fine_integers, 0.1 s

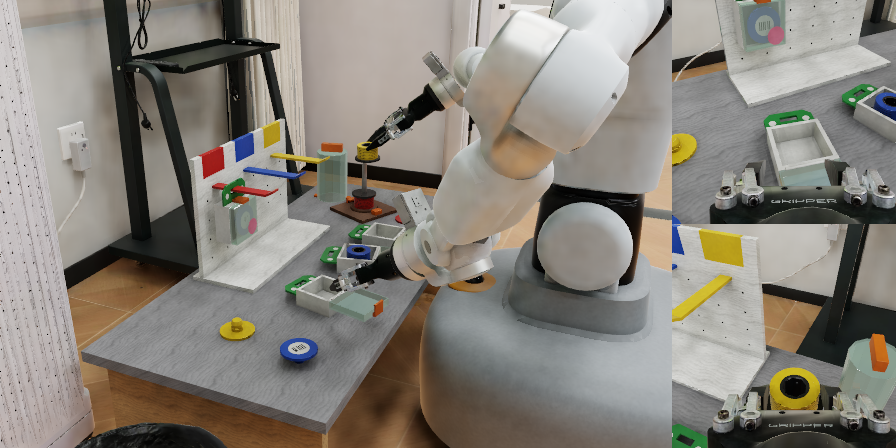R 506 -267 445, 75 27 -60, 35 -93 2, 49. L 365 217 342, 73 -39 -56, -47 -88 0, 58. Camera -23 1165 877, 36 -85 -38, -92 -39 0
50605,-26731,44488,-26422,-4955,-13197,4851,36474,21712,34229,25126,-6338,13264,5762

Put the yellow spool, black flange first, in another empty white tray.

47594,-22032,43346,-26254,-6151,-12437,3554,34817,28083,33641,25762,-5330,13473,5721
